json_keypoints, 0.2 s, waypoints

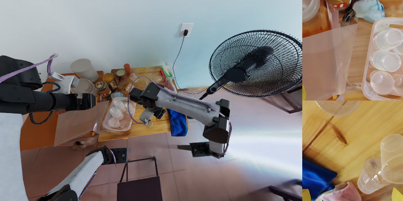R 239 21 128, 14 -18 -97, 67 74 -4, 73. L 239 363 288, 46 -1 -89, -1 -100 1, 93. Camera 46 73 638, 46 -6 -89, -6 -100 3
{"right": {"points": [222.0, 42.1, 245.3, 208.2, -13.8, 130.1, 270.4, 55.6, 126.7]}, "left": {"points": [183.3, 364.3, 394.2, 238.2, 306.1, 288.2, 238.9, 419.5, 287.0]}}

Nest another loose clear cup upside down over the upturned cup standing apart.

{"right": {"points": [280.7, -0.4, 264.4, 226.5, -16.4, 148.7, 299.7, 41.7, 144.2]}, "left": {"points": [183.5, 364.4, 394.2, 238.3, 305.9, 288.2, 239.1, 419.8, 287.0]}}
